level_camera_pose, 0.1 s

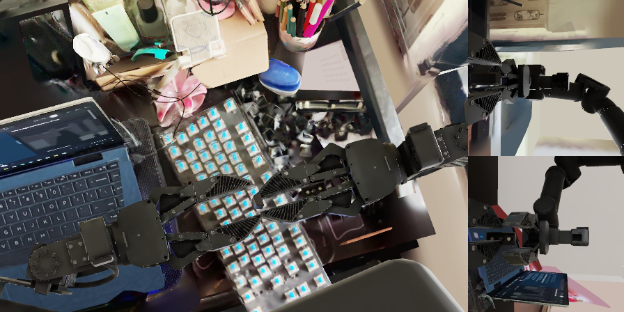R 40 880 102, -95 4 -30, -30 0 95, 17. L 19 856 95, 95 3 30, 30 0 -95, 37. Camera 1065, 0 98 18, 100 0 0
R510720275405504470470500595017 L505714274595503530530500405037

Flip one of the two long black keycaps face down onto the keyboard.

R509720275405503470470500595000 L505714274595503530530500405036
